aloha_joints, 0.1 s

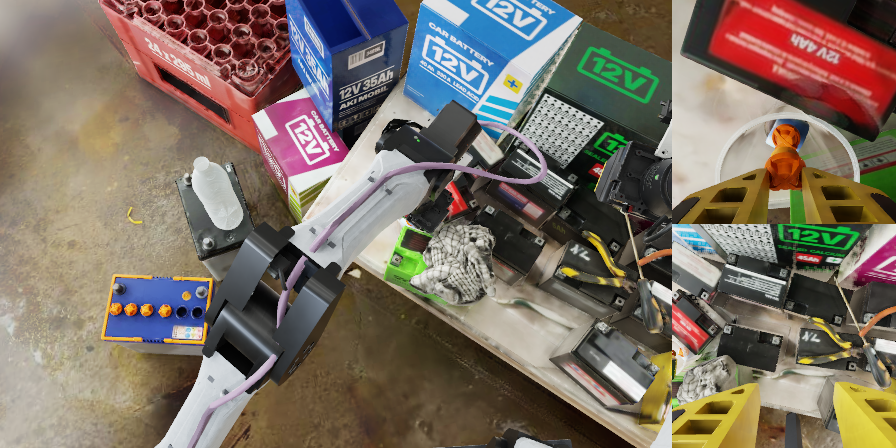R joints -25 84 88 -69 0 0, 301 -351 324, 37 -17 -92, -42 -91 0, 38. L joints -43 140 116 -53 0 0, 384 -142 100, 16 -15 -98, -68 -73 0, 17. Camera 69 0 892, 35 -2 -94, -6 -100 0
[-0.746, 2.437, 2.022, -0.932, 0.003, 0.006, 0.18, -0.443, 1.474, 1.532, -1.213, -0.008, -0.003, 0.40]

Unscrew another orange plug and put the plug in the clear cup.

[-0.747, 2.440, 2.010, -0.919, -0.001, 0.002, 0.12, -0.443, 1.474, 1.532, -1.213, -0.008, -0.003, 0.39]
